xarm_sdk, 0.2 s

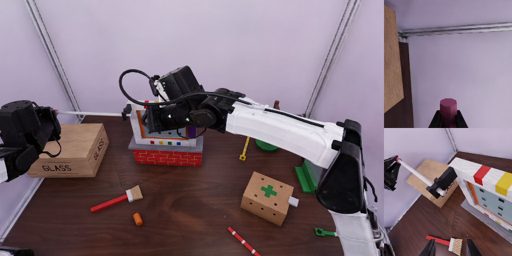R 327 111 291, 51 70 -50, 62 -70 -36, 34. L 386 432 273, 94 29 -16, 17 -1 99, 16. Camera -158 -20 663, 77 2 -64, 2 -100 -1
right.set_servo_cartesian([326.7, 110.5, 290.6, -144.6, -51.9, 12.1])
right.set_gripper_position(310)
left.set_servo_cartesian([386.5, 431.7, 273.3, 99.1, -3.7, 106.8])
left.set_gripper_position(140)

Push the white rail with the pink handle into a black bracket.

right.set_servo_cartesian([311.2, 62.7, 336.8, -151.6, -64.1, 14.6])
right.set_gripper_position(304)
left.set_servo_cartesian([386.3, 421.1, 268.5, 99.8, -3.6, 107.6])
left.set_gripper_position(0)
